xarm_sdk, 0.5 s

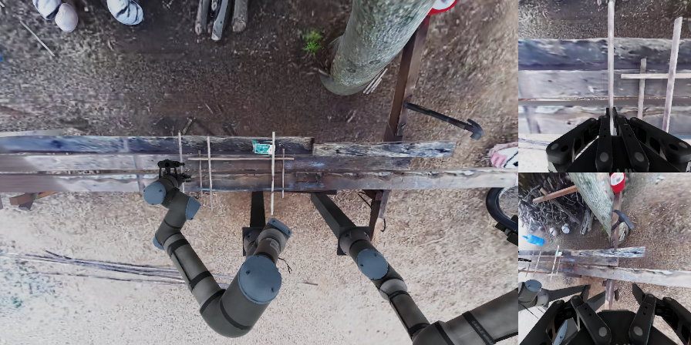R 288 -575 400, 32 38 -87, 12 -93 -36, 87. L 371 606 49, -2 0 -100, 0 -100 0, 10. Camera 618 251 1147, -21 -1 -98, -1 -100 1
right.set_servo_cartesian([287.6, -575.5, 400.2, -157.6, -19.7, -0.7])
right.set_gripper_position(849)
left.set_servo_cartesian([371.0, 606.0, 48.6, -179.8, 0.9, -0.2])
left.set_gripper_position(96)

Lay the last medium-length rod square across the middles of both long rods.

right.set_servo_cartesian([287.6, -575.4, 400.3, -157.7, -19.7, -0.6])
right.set_gripper_position(850)
left.set_servo_cartesian([371.2, 606.9, 85.8, -179.7, 0.8, -0.2])
left.set_gripper_position(4)
